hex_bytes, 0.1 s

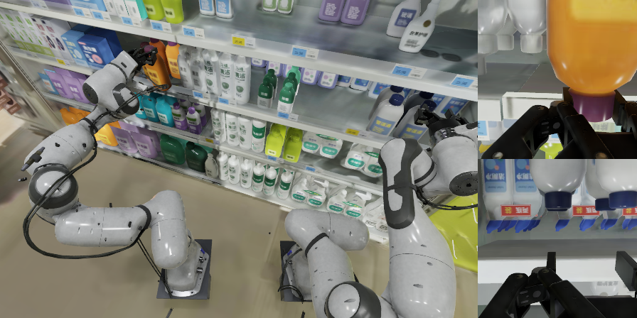R 617 564 609, 34 21 92, -94 0 34, 65. L -371 573 994, 37 8 93, -93 1 37, 42. Camera 1140, -1 80 60, 100 1 0

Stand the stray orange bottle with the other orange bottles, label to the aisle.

8008008008008008004327FF8058AE7FB80B802F95
